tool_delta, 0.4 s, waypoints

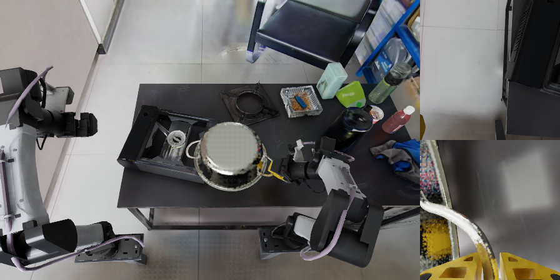R 229 795 354, -66 68 32, 66 73 -20, 11. L -378 576 382, -2 89 46, 100 -1 6, 94. Camera 889, 1 86 51, 100 -1 0

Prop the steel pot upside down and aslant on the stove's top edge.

R469555533478487516489 L500500500
